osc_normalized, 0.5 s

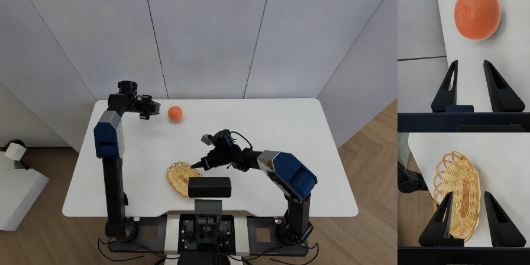R 235 44 82, 0 81 -59, 56 -49 -67, 44. L 518 236 84, 42 -57 -70, -80 13 -58, 38. Camera -118 13 925, 52 2 -86, 2 -100 -2

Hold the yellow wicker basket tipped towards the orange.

[-0.008, 0.051, -0.130, 0.000, 0.011, 0.155, 0.25, 0.002, -0.011, 0.009, -0.003, -0.008, 0.000, 0.22]
